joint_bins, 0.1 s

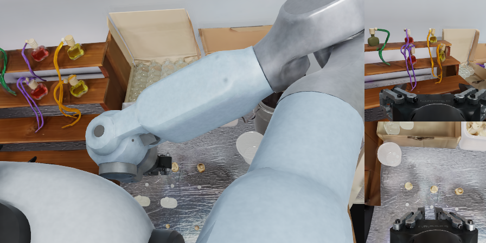R joints 24 72 -85 120 149 15 75, 302 9 85, 23 2 -97, 8 -100 0, 19. L joints 117 -77 -63 -124 -29 -3 34, 299 322 187, 92 -28 -26, -28 -96 3, 104. Camera -24 -208 840, 52 20 -83, 11 -98 -17

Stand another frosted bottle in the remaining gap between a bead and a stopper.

130 129 132 115 133 115 124 47 128 128 128 128 128 128 128 255
